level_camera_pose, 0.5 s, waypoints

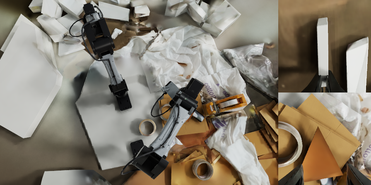R 200 921 186, 12 96 26, 69 -26 68, 51. L -247 1087 644, -4 97 24, 99 1 14, 8. Camera 1113, 0 97 23, 100 0 0
R550730296512596526569474568051 L438772411496597524599501514008

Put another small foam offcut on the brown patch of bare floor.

R550731296511596525569474568052 L439773410496597524599500516004
